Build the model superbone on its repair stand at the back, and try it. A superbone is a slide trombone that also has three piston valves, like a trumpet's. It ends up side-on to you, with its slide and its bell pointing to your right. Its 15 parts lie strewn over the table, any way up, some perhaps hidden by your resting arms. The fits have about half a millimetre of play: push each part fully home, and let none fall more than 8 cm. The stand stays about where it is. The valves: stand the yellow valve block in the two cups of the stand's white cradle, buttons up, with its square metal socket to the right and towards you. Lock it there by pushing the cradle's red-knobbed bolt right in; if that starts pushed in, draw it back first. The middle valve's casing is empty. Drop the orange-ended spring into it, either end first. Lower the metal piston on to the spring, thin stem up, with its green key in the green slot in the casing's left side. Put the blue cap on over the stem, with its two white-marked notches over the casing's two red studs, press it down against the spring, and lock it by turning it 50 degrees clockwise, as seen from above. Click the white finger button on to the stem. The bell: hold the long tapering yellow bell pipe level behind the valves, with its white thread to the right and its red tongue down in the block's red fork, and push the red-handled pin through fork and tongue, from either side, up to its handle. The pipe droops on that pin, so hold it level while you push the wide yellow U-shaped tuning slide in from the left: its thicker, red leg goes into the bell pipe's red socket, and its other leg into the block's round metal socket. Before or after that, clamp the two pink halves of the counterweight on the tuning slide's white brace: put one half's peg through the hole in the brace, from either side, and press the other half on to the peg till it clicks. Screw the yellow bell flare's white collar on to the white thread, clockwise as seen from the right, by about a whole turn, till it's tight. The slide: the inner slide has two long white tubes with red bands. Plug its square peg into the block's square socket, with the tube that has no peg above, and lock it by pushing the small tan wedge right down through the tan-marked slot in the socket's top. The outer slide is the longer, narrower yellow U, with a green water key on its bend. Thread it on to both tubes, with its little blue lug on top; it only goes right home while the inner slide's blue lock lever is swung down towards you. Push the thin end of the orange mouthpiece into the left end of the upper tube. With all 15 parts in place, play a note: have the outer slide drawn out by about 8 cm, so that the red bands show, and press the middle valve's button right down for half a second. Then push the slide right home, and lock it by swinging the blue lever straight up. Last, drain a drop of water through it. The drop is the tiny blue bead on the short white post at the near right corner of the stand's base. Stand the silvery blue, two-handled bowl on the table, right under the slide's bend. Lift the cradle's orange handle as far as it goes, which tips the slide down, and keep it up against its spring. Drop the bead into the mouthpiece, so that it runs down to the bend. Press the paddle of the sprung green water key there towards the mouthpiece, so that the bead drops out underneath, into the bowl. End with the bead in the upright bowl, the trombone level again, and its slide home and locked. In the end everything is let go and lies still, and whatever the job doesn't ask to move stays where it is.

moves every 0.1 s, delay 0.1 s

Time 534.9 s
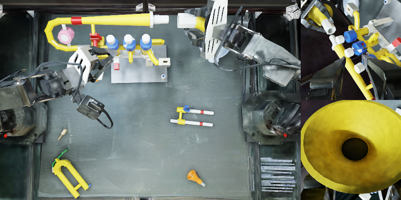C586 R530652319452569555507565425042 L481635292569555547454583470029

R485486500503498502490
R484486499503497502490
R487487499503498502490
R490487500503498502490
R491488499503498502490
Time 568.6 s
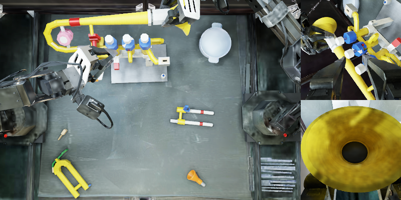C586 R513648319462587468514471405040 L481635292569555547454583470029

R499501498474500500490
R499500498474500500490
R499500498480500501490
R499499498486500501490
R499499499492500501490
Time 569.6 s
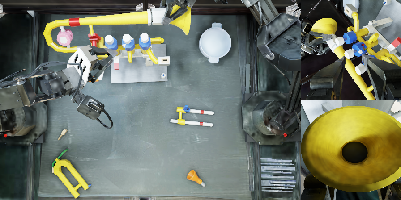C586 R513648319465573442514443419040 L481635292569555547454583470029

hold
R498499499499500500490
R496497498500499500490
R496497498500499500514
R497497497499500501514
R497498496499500501512
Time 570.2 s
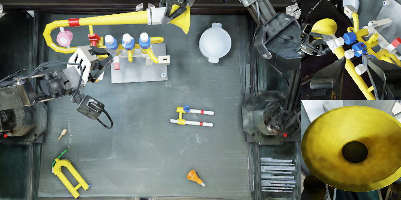C586 R512648320465574443515444418052 L481635292569555547454583470029

R500498497
R503498497
R503498497
R503499498
R506492501
R509486505
R508486506500501500500
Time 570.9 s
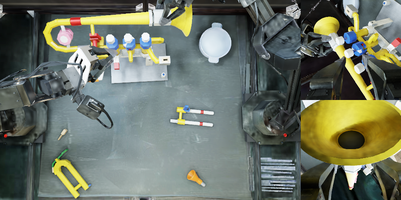C586 R511646320465574443516445418053 L481635292569555547454583470029

R507487506502502500500
R503489505506504500500
R499490502511505501500
R498488498515505501500
R498485493518503501500
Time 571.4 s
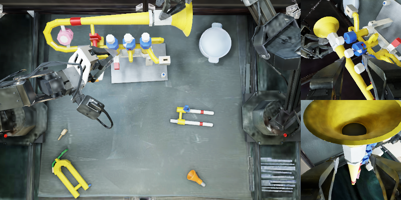C586 R511643322462580453513455412053 L481635292569555547454583470029

R499487491519501501500
R501487491520501501500
R504490492520500500500
R505490491520500499500
R506493492518499498500
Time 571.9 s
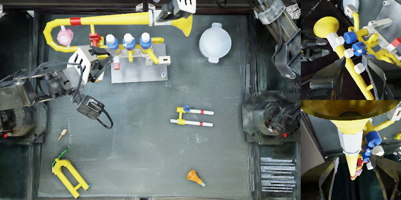C586 R509639320460590484512488401053 L481635292569555547454583470029

R508496493517499497500
R509497495515498498500
R509498495512498498500
R509498497509499498500
R509499497507499498500
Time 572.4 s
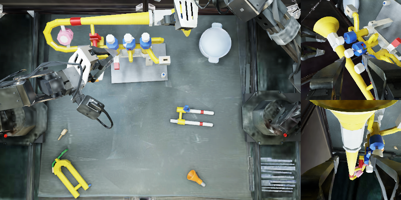C586 R510637318461592503515510402053 L481635292569555547454583470029

R508500496505499498500
R507500496504499498500
R506501497503499499500
R506503498502499499500
R506504499
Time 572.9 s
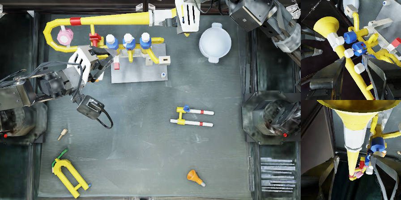C586 R510636318461592511516518403053 L481635292569555547454583470029

R505504498501500498500
R505504498
R505503497
R505503497
R505503497
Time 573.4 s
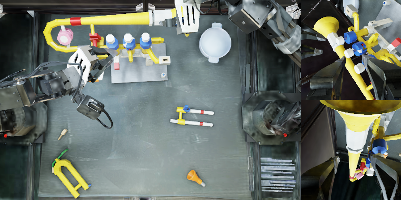C586 R510636318462592513517521404053 L481635292569555547454583470029

R505503496
R505503496
R505502497
R504501497
R503502498
R503502499
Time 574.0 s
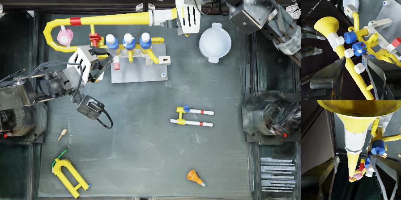C586 R511637318463592513517520404053 L481635292569555547454583470029

R502501499
R502501499
R502501499
R502501499
R502501499
R502501499
R502501500
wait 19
R501507501500501502500
R501514503500502503500
